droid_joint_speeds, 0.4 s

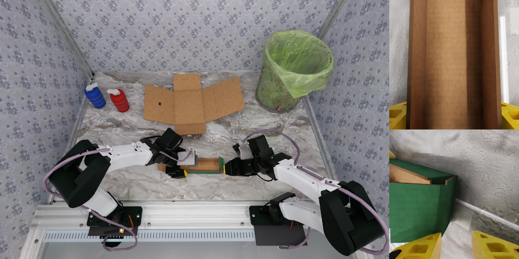R joints 22 67 22 -20 -33 25, 171 -138 33, 12 64 -76, 14 -77 -62, 26. L joints -43 92 41 -16 22 44, 195 44 14, 2 -51 -86, -100 1 -3, 57. Camera -112 -1 853, 50 0 -87, 0 -100 -1

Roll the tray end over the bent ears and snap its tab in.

[0.52, 0.20, 0.20, 0.00, 0.55, 0.42, 0.68, 0.01, 0.00, 0.00, -0.01, 0.00, 0.01, 0.51]
